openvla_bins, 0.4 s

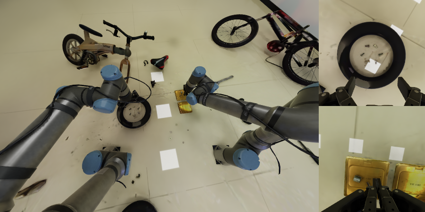R 248 -113 863, -2 37 93, 29 89 -35, 4. L -208 -18 652, -3 37 93, 80 -55 24, 88. Camera 807, 3 -37 -93

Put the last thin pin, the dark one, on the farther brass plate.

129 131 150 128 128 127 0 128 128 128 128 128 128 255
